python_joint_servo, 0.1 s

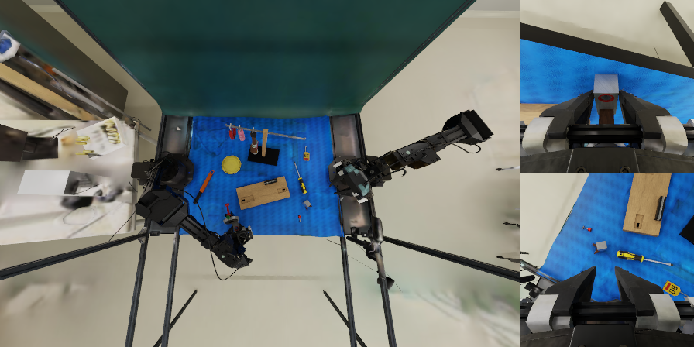R joints 24 -51 48 7 62 -5, -101 -281 237, -30 44 -85, 89 46 -7, 25. L joints -45 42 -16 11 87 25, -278 124 26, 40 12 -91, -30 95 0, 30. Camera -158 7 802, 20 0 -98, 1 -100 0
right.servo_j([0.419, -0.895, 0.833, 0.114, 1.083, -0.081])
right.gripper.move(0.025)
left.servo_j([-0.783, 0.727, -0.282, 0.193, 1.512, 0.434])
left.gripper.move(0.030)

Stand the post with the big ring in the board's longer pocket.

right.gripper.move(0.026)
left.servo_j([-0.776, 0.649, -0.245, 0.210, 1.529, 0.532])
left.gripper.move(0.017)
